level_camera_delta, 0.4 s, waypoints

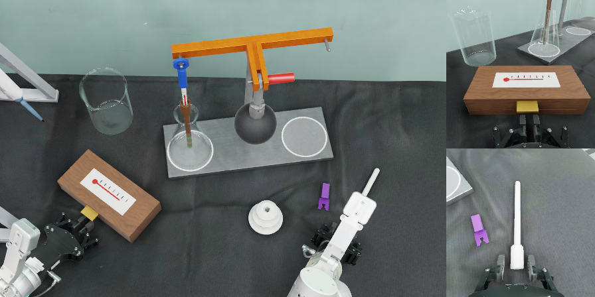R 222 1097 371, 38 67 64, 86 1 -52, 34. L -264 1108 395, 58 28 77, 80 0 -60, 10. Camera 1126, 0 89 45, 100 0 0

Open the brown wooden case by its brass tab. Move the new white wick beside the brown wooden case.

R506509509500500500473 L510473515502500501499
